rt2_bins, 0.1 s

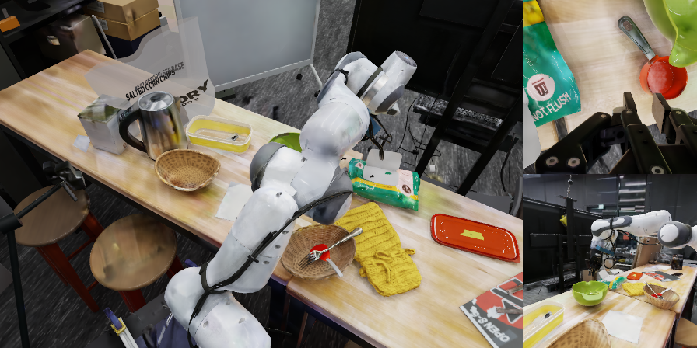R 695 225 101, -15 31 -94, -11 94 32, 24. Camera -95 -254 860, 45 52 -73, 75 -66 0

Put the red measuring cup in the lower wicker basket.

0 127 130 127 127 129 130 188
